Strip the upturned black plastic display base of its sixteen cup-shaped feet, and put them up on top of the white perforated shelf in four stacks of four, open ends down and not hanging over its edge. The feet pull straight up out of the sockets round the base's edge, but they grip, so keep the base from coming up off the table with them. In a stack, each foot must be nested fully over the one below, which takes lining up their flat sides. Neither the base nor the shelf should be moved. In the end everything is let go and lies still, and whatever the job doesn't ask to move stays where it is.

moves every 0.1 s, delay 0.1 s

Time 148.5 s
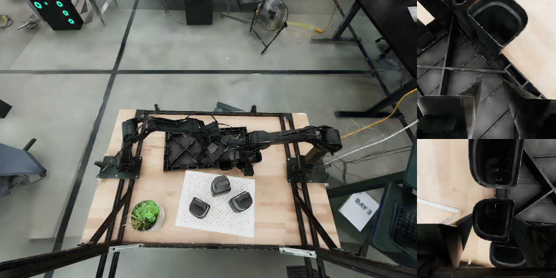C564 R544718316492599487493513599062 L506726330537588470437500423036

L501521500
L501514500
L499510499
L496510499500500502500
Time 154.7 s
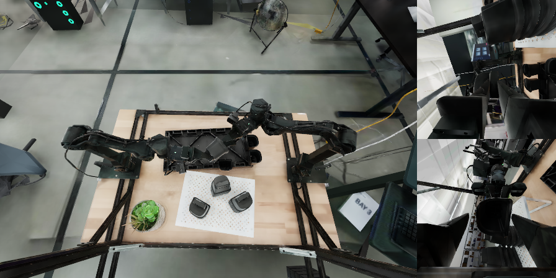C564 R514658320418505444495599516080 L501666307599500488503598520011

R522518509502508486500 L491503492482495510490
R526531507504512478500 L489505489473492514490
R529537507505514474500 L488507488469491517490
R534543507507515469500 L487508486465489519490
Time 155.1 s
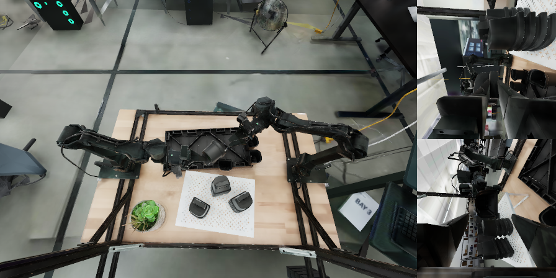C564 R524666323415525454519597518080 L497667303599514494486599494011

R536547507509516466500 L486507485463488520490
R538548507510515464500 L486507482462487520490
R539549507510514462500 L486508481462486521490
R540547507510512462500 L488507479462486520490
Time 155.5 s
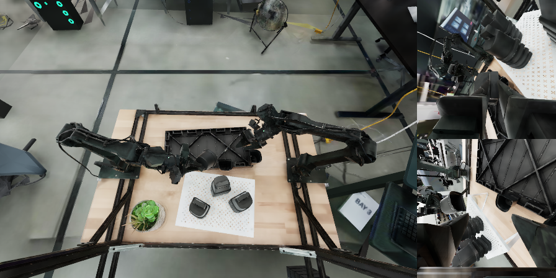C564 R540684325431568476566573519080 L491669297591541498465576445011

R539546506510512462500 L490508478462486520490
R537543506510511463500 L494508477464486519490
R534539505510510465500 L497506476466487518490
R528531505508508471500 L501505479472490514490
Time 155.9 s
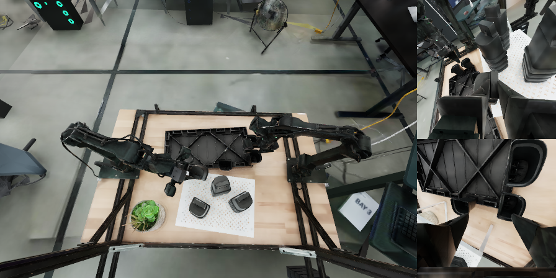C564 R556701326474596493595527512080 L488672289576564490465527410011

R523526504507507476500 L503503482476491511490
R512513502504504487500 L502502490487496506490
R504505500502501496500 L501500496496499502490
hold
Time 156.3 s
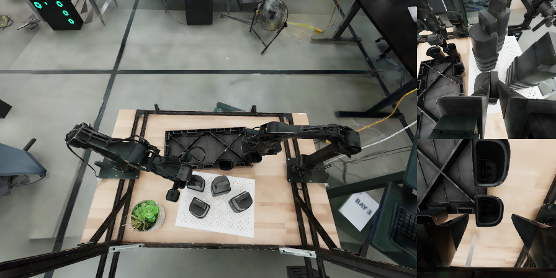C564 R564709327501600502600499506080 L488673283568570480473498404011

hold
hold
hold
R499505500 L499504501
R500510500 L498508501501500501490
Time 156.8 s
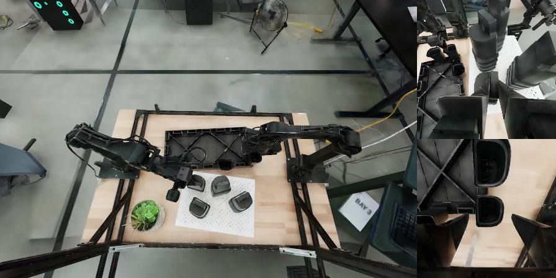C564 R563709327501600502600499506080 L488674283568570480473499404011

R500515500 L499512501
R500519499 L500513500
R499518500 L500509500500500500526
R499514500 L500504500500500500526
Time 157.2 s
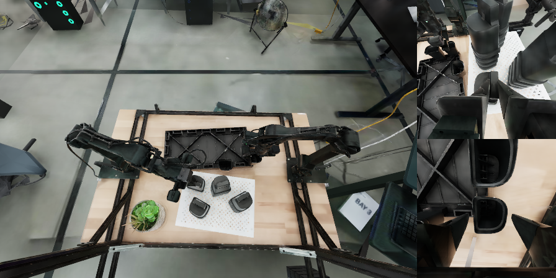C564 R563716327501600502600499506080 L488678283568571481473499404015

R500507500499500500467 L500500500500500500521
R500503500499500500467 L500500500500500500505
R500501499500500500478
R500501499500500500486
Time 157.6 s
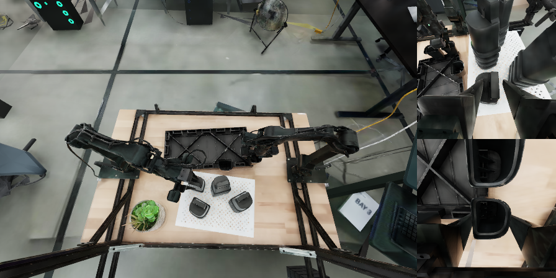C564 R563717327500600501600500506062 L488678283568571481473499404036

R500501500500500500486
R500501500500500500486
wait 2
L497494501
L494488502
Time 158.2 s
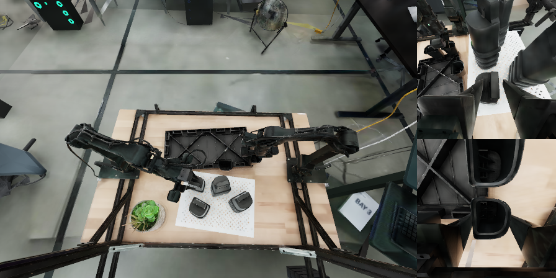C564 R563717327500600501600500506062 L488678283568571481473499404036

L490477503
L488471503
L495480513501502503500
L504493523502504505500
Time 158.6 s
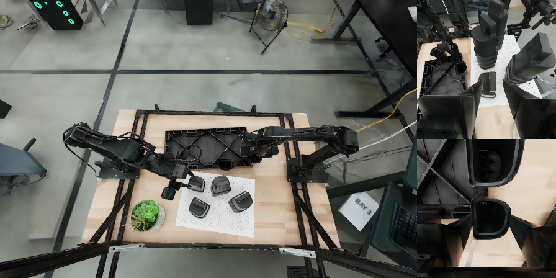C564 R563717327500600501600500506062 L485669285568571481473499404036

L513510534504506508500
L518521539505508510500
L523534544506510512500
L525540546506511512500
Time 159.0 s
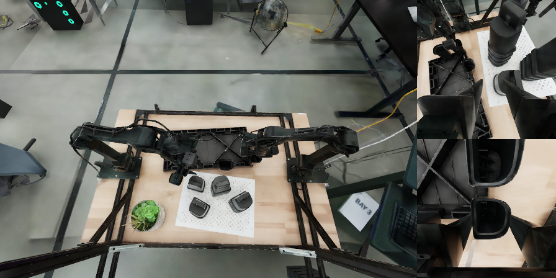C564 R563717327500600501600500506062 L491674299557579479465501406036

L526547546506512512500
L525550544506512511500
L524554541506512510500
L524556540506511510500
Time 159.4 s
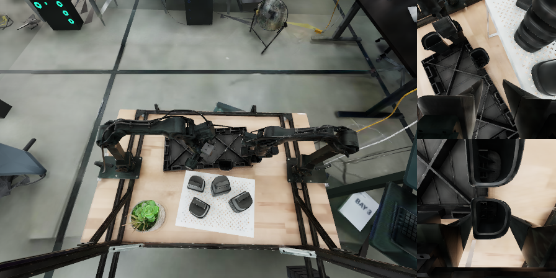C564 R563717327500600501600500506062 L501693316540589478450502414036

L523558537505511509500
L521558535505510508500
L518554528504508505500
L515551523503507504500
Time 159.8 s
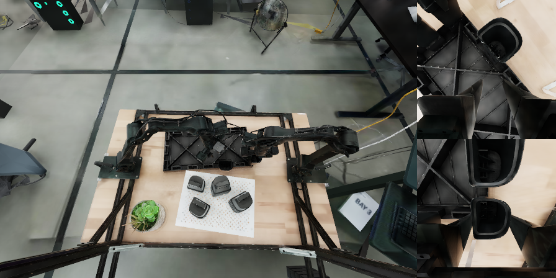C564 R563717327500600501600500506062 L510717330526594479437500422036

L509541513502504502500
L503532504
L500521501
L500515500
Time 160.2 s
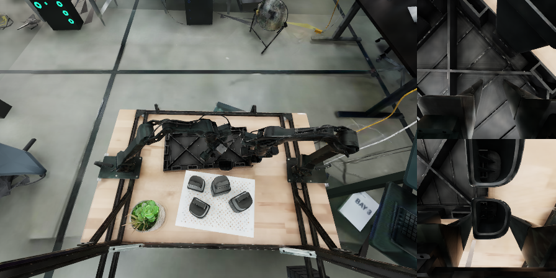C564 R563717327500600501600500506062 L513732334523595480434501425036

L498510500500500501500
L497509499500500502500
L494511499499500503500
R500500500 L492514499499499505500
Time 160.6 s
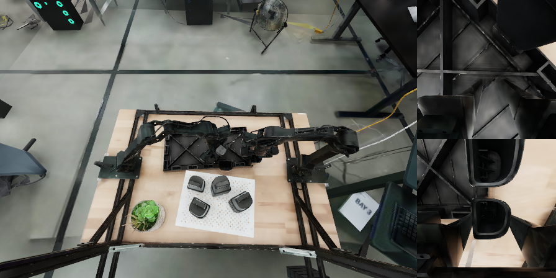C564 R563717327500600501600500506062 L513735334523595480434501425036

R500496500 L492513499499500505500
R499493501 L493511499500500504500
R500487500 L495511499
R499482500 L495510498
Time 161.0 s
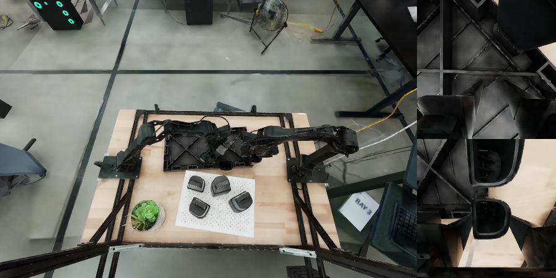C564 R563717327501600501600499506062 L513735334523595479434500425036

R500476500 L496507499
R500472501 L496507500500500502500
R501470500 L501497500500500499500
R500469500 L504489501500500497500
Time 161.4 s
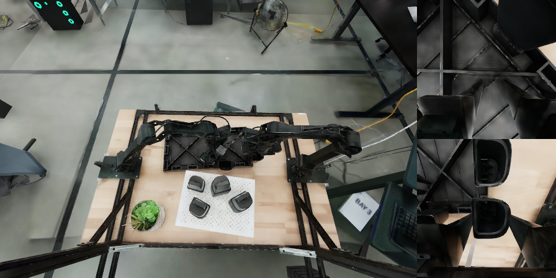C564 R563707327500600501600500506062 L513735334523595480434500425036

R497469499503500505490 L502478500
R493470499505501510490 L500468500
R490471499508501516490 L501459498495494495500
R488471499510502520490 L502458496489489491500
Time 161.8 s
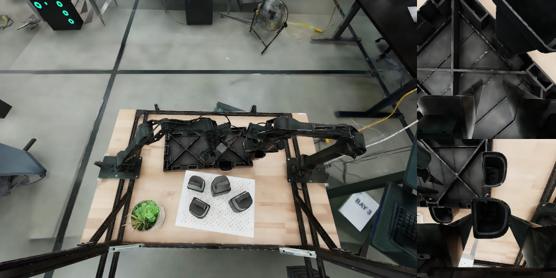C564 R561694326489599507599511505062 L513724334525594479435500424036

R485471499511502523490 L502458494482483487500
R484471498511502524490 L503454493479480484500
R483472498512502526490 L503453493476478483500
R483472498513503527490 L503451493475477481500
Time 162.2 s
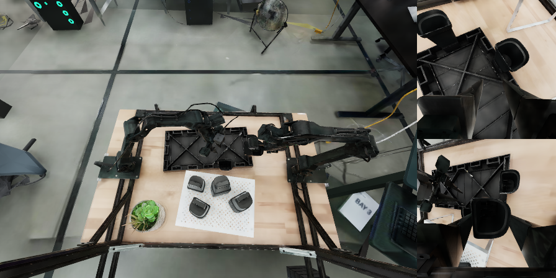C564 R555684326462590522592537508062 L514708333547582467455489411036

R483472498512503527490 L503450492473476481500
R483472497512503527490 L503450493472476480500
R483473497512504528490 L502450494471477480500
R484473498512504528490 L501451494470478480500
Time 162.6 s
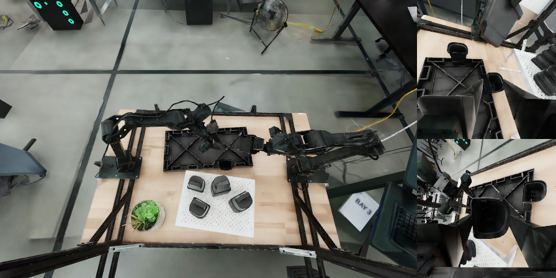C564 R548674325434564539573566515062 L516688331577552463481463409036

R485474497511504527490 L501452495470479479500
R487474497510505526490 L500454496470480479500
R489476496509505523490 L499457498470481479500
R490476496508506522490 L498459498470482479500
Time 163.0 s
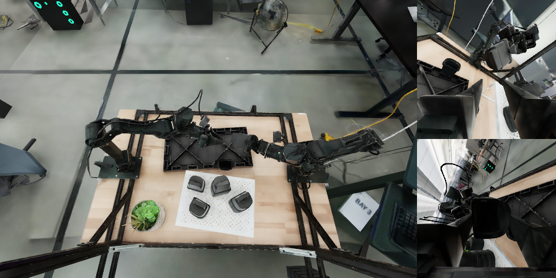C564 R541665324419529551547585525062 L516669329596515476492431428036

R492480496507505519490 L497464499472484480500
R493482495506505518490 L497468500473485480500
R495486497505504514490 L497475500478488483500
R497488497504504511490 L497481500481490486500
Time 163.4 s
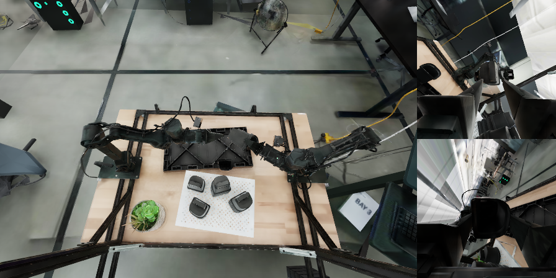C564 R538657322419502558526591532062 L515655329599484499485411456036

R499494499502502506490 L498491500490495492500
R500498499 L500498500496498498500
hold
hold
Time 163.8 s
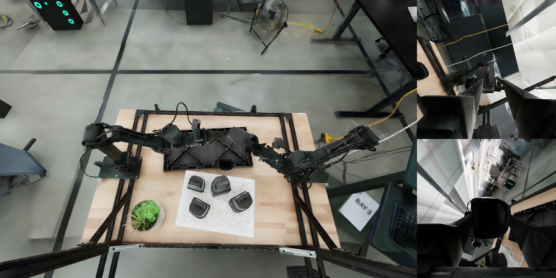C564 R537655321420494560520592535062 L515652329597476509480408466036

hold
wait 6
L506498501
L512496502
L520494504
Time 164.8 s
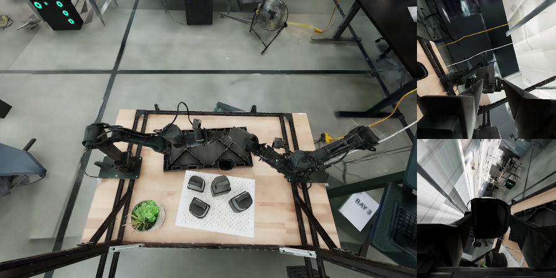C564 R537655321420494560520592534062 L516651329597476509480408466036

L524493505
L520494504
L514498503
L507500501500500500464
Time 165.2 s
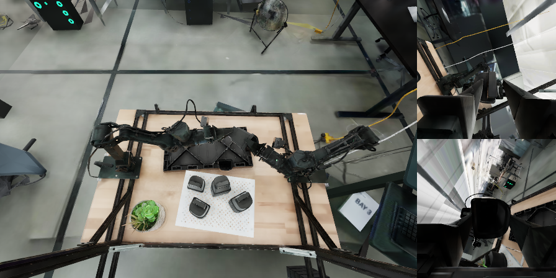C564 R537655321420494560520592534062 L525649331597476510481408466036

L503500500500500500464
L501500500500500500476
L500500500500500500490
R500500500500500500519 L500499500500500500490
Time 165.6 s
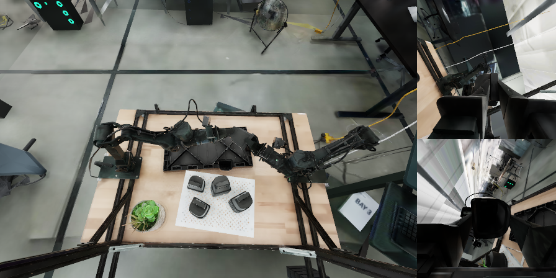C564 R537655321420494560519592534062 L525649331597476510481408466011

R499500500500500500519 L500499500500500500490
R502500498500500500515
R505500497 L499500501
R511501493 L496500503
